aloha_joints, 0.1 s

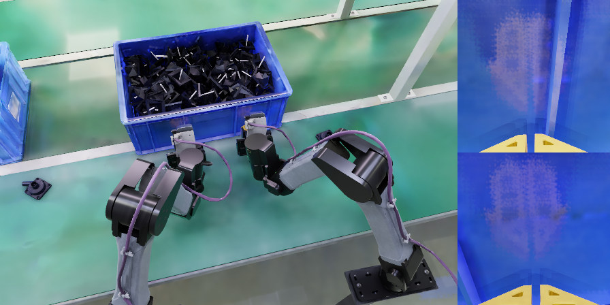R joints 39 129 63 50 39 11, 479 -53 59, 97 -1 -23, -1 -100 0, 0. L joints -29 122 46 64 -31 -7, 468 143 69, 98 4 -18, 4 -100 1, 0. Camera -132 127 909, 53 -10 -84, -19 -98 0
[-0.514, 2.133, 0.810, 1.116, -0.542, -0.125, 0.00, 0.686, 2.251, 1.094, 0.865, 0.676, 0.187, 0.00]

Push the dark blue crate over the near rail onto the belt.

[-0.463, 2.167, 0.904, 0.997, -0.493, -0.115, 0.00, 0.627, 2.306, 1.182, 0.833, 0.616, 0.147, 0.00]
